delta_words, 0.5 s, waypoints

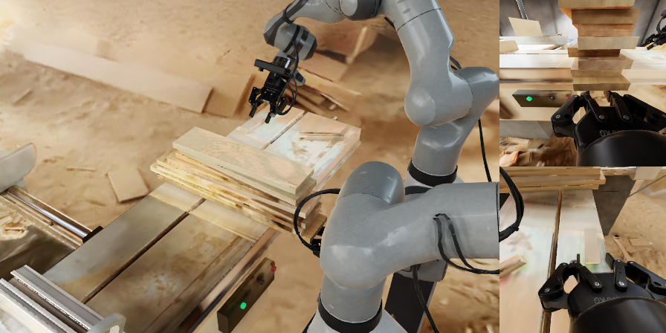R 35 849 1446, -43 69 -57, -80 0 60, 62. L 158 890 912, -82 24 53, 55 0 84, 39. Camera 866, 0 59 81, 100 0 0

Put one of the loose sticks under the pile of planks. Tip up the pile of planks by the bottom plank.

R right 1 up 1 near 1 tipaway 0 close 43 L left 1 up 7 away 1 tipaway 0 close 1
